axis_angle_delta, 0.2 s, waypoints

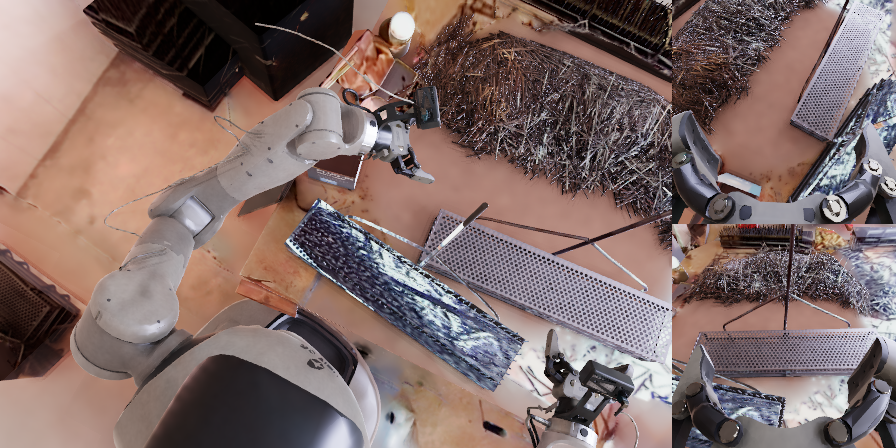R 456 -340 373, 94 26 -23, 27 -96 -1, 126. L 556 94 390, 57 -65 -51, -71 -70 9, 126. Camera 175 5 1265, 17 15 -97, 65 -76 0

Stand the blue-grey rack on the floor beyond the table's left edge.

left position: -1.8 -2.5 4.2; rotation: -0.01 -0.09 -1.00 11.1
